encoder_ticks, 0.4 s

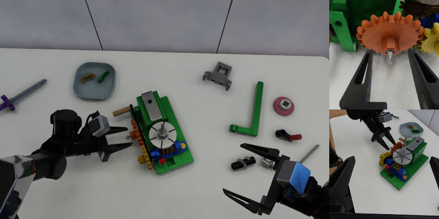R joints 21 61 -58 13 43 -11, 188 -138 303, 41 88 -23, 91 -43 -1, 96. L joints -16 103 -37 -29 -47 25, 320 125 60, 31 -86 -41, -91 -39 13, 47. Camera 71 4 894, 38 1 -93, 3 -100 0
2290,2738,1383,2192,2535,1921,96,1871,3224,1626,1722,1516,2337,47

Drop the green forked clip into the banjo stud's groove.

2290,2738,1383,2192,2535,1921,97,1902,3195,1625,1773,1493,2366,47
